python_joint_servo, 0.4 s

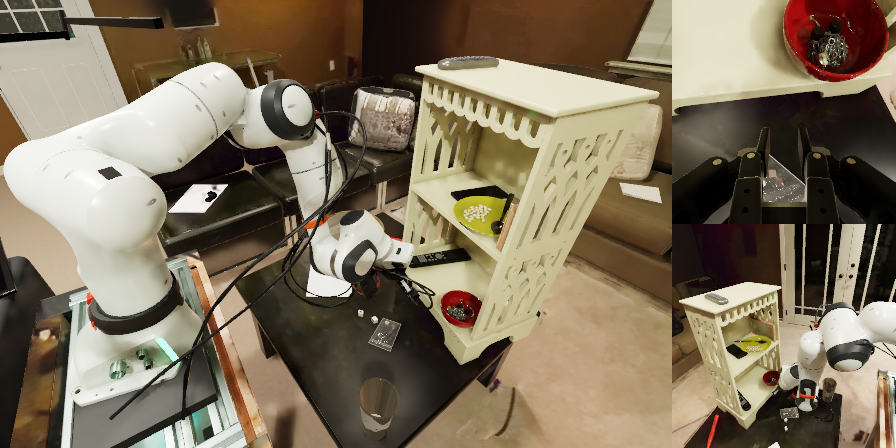R joints 28 75 -24 -107 10 202 32, 633 -29 164, 49 -25 -84, -30 -95 11, 27. Camera 101 -499 915, 40 70 -59, 86 -51 -2
arm.servo_j([0.488, 1.311, -0.423, -1.871, 0.172, 3.531, 0.554])
arm.gripper.move(0.027)

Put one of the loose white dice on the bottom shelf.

arm.servo_j([0.676, 1.245, -0.333, -1.993, 0.429, 3.376, 0.745])
arm.gripper.move(0.036)
